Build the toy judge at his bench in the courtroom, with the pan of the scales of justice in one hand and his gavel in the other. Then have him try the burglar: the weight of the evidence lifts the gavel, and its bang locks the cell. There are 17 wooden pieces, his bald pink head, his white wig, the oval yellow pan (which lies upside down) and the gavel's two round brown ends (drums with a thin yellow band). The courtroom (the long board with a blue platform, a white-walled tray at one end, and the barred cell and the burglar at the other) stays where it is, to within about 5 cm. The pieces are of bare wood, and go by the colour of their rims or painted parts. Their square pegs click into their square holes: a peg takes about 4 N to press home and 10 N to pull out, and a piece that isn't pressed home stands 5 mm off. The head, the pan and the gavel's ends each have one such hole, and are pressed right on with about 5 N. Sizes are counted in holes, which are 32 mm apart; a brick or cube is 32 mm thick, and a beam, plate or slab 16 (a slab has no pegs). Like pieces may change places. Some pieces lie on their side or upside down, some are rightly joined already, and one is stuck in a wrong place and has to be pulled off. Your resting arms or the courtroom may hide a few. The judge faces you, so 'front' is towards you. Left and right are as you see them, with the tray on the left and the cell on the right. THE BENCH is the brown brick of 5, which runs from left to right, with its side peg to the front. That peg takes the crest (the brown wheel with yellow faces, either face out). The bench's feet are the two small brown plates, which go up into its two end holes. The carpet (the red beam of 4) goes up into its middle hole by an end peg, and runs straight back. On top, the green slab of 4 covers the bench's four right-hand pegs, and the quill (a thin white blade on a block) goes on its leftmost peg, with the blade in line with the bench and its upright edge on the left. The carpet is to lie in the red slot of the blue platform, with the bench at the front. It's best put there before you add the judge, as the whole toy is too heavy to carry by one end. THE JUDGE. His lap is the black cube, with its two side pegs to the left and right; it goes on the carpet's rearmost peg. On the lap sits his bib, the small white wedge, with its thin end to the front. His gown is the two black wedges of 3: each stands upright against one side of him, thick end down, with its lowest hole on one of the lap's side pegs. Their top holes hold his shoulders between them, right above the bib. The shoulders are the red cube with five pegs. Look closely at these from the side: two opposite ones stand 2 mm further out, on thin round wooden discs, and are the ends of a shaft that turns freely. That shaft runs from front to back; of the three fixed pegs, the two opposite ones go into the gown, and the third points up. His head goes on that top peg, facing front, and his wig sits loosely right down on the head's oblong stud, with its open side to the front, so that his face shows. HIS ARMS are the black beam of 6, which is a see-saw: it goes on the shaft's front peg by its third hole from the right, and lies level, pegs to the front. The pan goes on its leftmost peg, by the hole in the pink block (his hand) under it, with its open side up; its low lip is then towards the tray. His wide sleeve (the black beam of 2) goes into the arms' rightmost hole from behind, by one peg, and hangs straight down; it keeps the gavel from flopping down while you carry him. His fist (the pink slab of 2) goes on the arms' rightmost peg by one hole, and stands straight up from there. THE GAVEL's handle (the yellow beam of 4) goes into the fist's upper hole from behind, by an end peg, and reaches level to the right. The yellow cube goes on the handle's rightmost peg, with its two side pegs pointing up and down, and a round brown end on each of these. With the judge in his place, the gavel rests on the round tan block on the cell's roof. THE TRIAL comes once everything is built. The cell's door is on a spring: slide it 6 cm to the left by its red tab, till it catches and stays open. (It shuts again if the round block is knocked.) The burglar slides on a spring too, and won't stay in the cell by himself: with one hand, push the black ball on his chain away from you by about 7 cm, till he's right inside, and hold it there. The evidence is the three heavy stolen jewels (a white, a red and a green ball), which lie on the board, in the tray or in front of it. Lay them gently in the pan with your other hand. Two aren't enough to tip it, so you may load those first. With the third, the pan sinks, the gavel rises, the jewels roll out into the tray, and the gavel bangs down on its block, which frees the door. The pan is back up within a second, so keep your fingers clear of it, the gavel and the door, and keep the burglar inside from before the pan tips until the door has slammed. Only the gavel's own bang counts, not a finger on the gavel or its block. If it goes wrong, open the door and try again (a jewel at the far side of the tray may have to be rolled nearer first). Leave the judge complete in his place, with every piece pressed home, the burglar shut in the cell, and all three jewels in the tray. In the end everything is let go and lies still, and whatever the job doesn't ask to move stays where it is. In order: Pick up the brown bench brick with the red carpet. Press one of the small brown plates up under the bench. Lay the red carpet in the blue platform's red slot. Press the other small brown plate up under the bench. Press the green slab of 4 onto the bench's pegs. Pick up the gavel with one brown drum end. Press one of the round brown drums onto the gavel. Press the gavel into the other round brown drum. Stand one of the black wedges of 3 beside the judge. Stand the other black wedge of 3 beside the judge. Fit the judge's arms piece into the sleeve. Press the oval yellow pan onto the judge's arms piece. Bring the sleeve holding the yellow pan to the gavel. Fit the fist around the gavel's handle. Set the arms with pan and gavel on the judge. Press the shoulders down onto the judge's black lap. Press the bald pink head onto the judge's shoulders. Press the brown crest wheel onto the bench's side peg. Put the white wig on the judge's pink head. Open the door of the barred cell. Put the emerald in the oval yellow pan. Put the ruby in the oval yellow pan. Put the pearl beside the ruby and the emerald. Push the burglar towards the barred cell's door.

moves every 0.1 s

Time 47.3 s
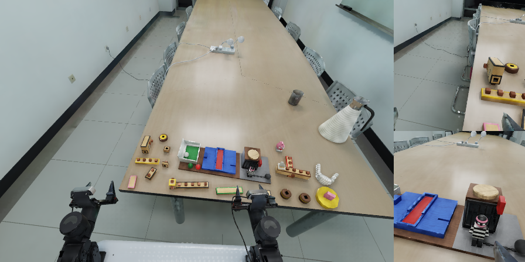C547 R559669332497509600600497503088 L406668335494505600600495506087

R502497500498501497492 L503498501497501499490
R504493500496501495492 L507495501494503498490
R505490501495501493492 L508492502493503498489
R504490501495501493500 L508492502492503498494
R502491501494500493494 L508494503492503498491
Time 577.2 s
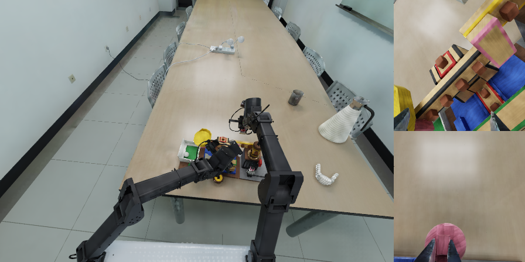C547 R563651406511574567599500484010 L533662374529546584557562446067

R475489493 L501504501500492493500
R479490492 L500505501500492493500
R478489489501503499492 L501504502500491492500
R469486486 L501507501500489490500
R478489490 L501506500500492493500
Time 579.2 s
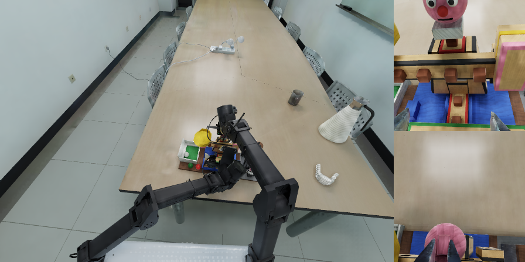C547 R539651395510572569599501484010 L536672374507533594599512488067

L498505499502492491500
L498504498502493492500
L499503499502495496500
L499501499502497499500
hold
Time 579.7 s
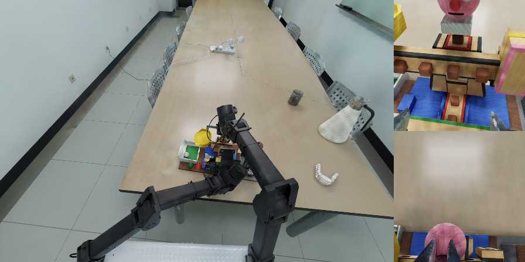C547 R539650396511571569599501484010 L536673373504531595600503494067

hold
L498502500
L498502500
L499502500
L499502500
L499502499
L499502499
L499502500
L499502500
L499502500
L499502500
L499502500
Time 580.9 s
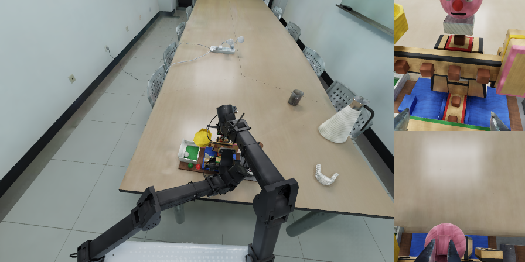C547 R539650396512571569599500483010 L536673373503530595600503495067

hold
hold
hold
hold
R500502500
R500503499501501500492
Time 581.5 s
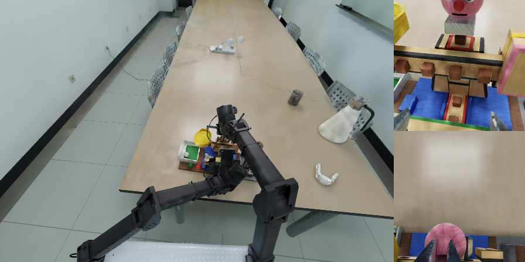C547 R539651396512571569599500483010 L536673373503530595600504496067

R500503499
R500501500
R500499500
R500500500
hold
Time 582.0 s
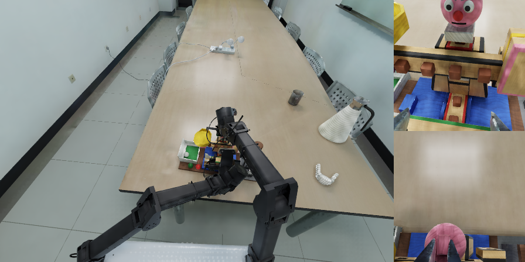C547 R539653395512571569598500482010 L536673373503530595600504496067

R499499500
R499499498
R500499497
R502500498
R503500499
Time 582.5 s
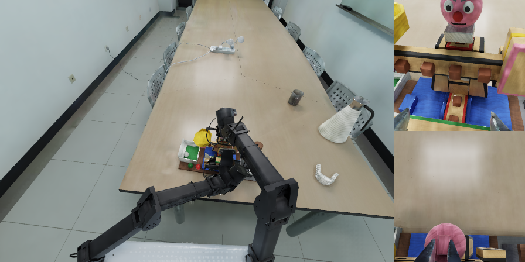C547 R539653395513570570598500482010 L536673373503530595600504496067

R502500501
R499500502
R497500500
R497501499
R499502496
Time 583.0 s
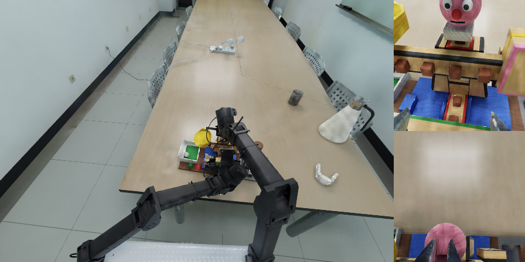C547 R539652395513570570598500482010 L536673373503530595600504496067

R501503495
R502502497
R503502499
R502502500
R499501501
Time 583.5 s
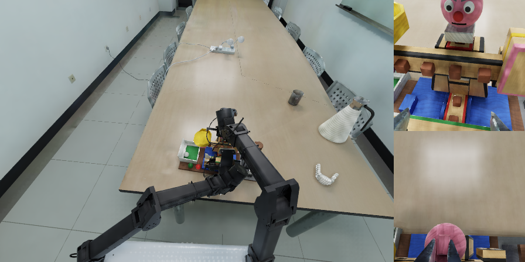C547 R539653395512570571598501482010 L536673373503530595600504496067

R499501501
R499502501
R499512497496499499492
R499520494493498499492
R499523493492498499492
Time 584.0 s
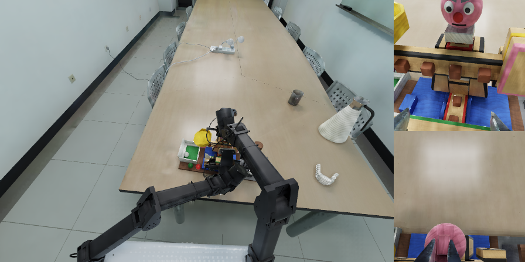C547 R539653395513570570598500482010 L536673373503530595600504496067

R499526492491498500492
R499526491491498500492
R499528490490498499492
R499528489489497499492
R499530488488497499492
R498533487488497499492
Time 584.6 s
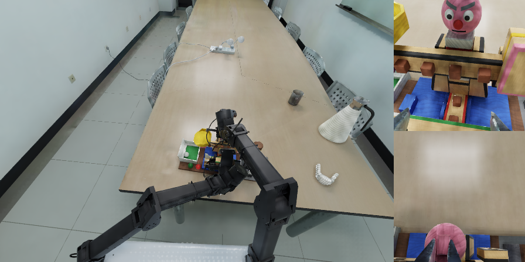C547 R539655395513570570598500482010 L536673373503530595600504496067

R498533487488497500492
R499532487487497499492
R499533486486497498492
R499532486487497498492
R500531487488497498492
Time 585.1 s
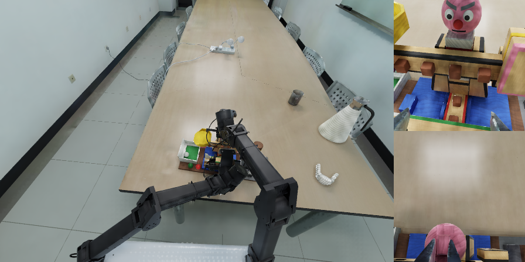C547 R539655395513570570598501482010 L536673373503530595600504496067

R500532487487497499492
R499532486487497499492
R498532486487497499492
R499532486487497499492
R499532486487497499492
R499532486487497499492
R499532486487497499492
R499532486487497499492
R499532486487497499492
R499532486487497499492
R499522490491498499492
R500513494495499499492
R500508497497499500492
R500502500499500500492
R500504499
R500504499
R500504499498499500514
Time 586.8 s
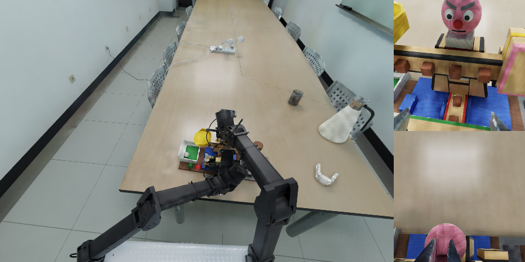C547 R539655395513570571598500482010 L536673373503530595600504496067

R500505499498499500511
R500505499498499500508
R500505499
R500505499
R500504499
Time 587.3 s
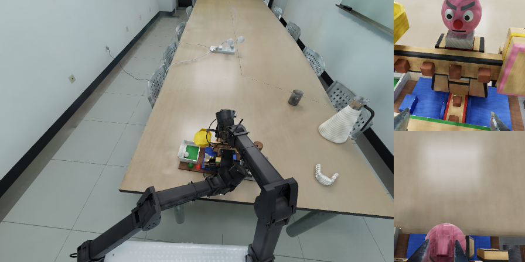C547 R539655395512570570598501482019 L536673373503530595600504496067

R500504499
R500503499
R499496493
R498490488
R496482481
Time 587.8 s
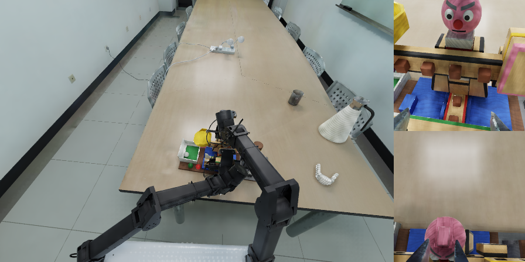C547 R539654393512571569599500483019 L536673373503530595600504496067

R496477477
R496473472
R496469469
R497471471
R498475475
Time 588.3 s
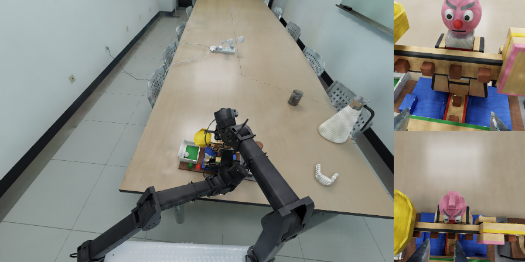C547 R536641381511571570599501484019 L536673373503530595600504496067

R500483481
R500487485
R501492491
R501495495
R501497498
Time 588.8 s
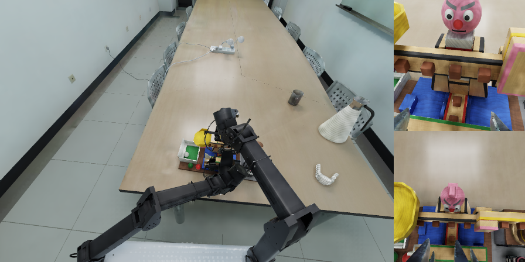C547 R535638376512571569599500483019 L536673373503530595600504496067

R501497499
R501497499
R501497499
R501497499
R501498499
R501498499
R501498499
R501498499
R501498499
R501498499
R501498499
R501498499
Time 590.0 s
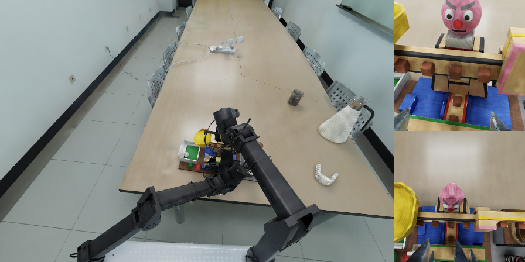C547 R536637376512571570599500483019 L536673373503530595600504496067

hold
hold
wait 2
L498502496498502503500
L496504493496503507500
L495504490494504510500
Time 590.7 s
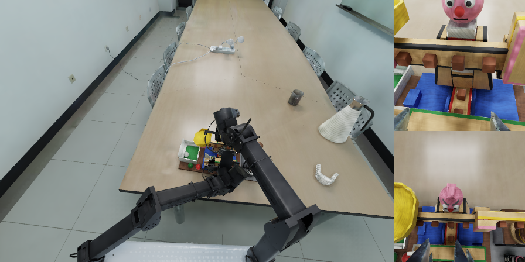C547 R536637376512571570599500483019 L535676372502533594599510495067

L495501488493504510500
L494501488493504510500
L493502488493505510500
L492501488493505510500
L491501487493504510500
